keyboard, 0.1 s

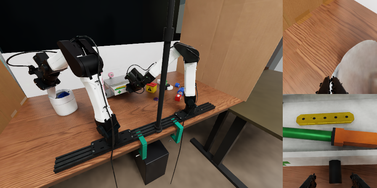R -94 408 756, -49 57 66, 81 2 58, 35. L -577 312 600, -72 63 29, 39 1 92, 0. Camera 528, 0 51 86, 100 0 0

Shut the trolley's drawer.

R> x1 L> r1
